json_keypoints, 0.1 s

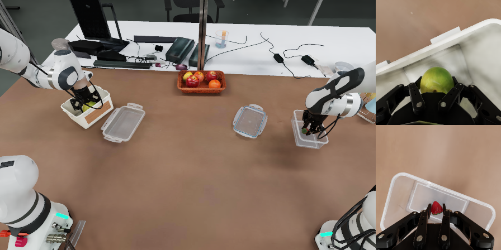R 511 -570 26, 0 0 -100, -96 -28 0, 35. L 581 597 29, -1 0 -100, 59 -80 0, 83. Camera -177 -4 857, 64 5 -77, 7 -100 0
{"right": {"points": [511.3, -569.6, 145.5, 537.9, -562.1, 25.6, 485.0, -577.5, 25.5]}, "left": {"points": [581.5, 597.8, 149.1, 611.2, 556.1, 28.9, 550.0, 638.8, 29.2]}}

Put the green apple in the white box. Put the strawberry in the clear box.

{"right": {"points": [510.2, -569.0, 147.7, 542.7, -559.9, 27.8, 478.2, -578.8, 27.7]}, "left": {"points": [581.8, 599.0, 150.0, 613.1, 555.1, 29.9, 548.7, 642.4, 30.2]}}
